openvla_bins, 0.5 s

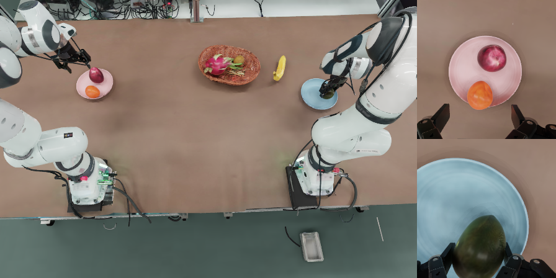R 642 -242 1285, 1 49 87, 91 -36 20, 67. L -627 -339 1168, 4 40 92, 95 -29 9, 85. Camera 1137, 1 -37 -93

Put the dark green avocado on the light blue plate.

128 127 126 128 128 128 254 128 128 128 128 128 128 254
